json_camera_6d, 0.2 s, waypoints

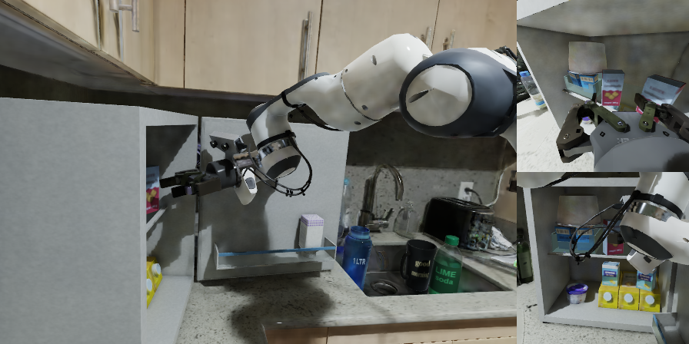R -208 37 631, -83 21 -52, -56 -17 81, 87. Camera 489, 6 -98 -17
{"arm": {"position": [-0.208, 0.037, 0.631], "rotation": [-0.081, -0.963, -0.258, -0.559, -0.171, 0.812], "gripper": 0.087}}

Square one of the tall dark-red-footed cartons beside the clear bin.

{"arm": {"position": [-0.229, 0.044, 0.612], "rotation": [-0.084, -0.962, -0.260, -0.557, -0.171, 0.812], "gripper": 0.087}}
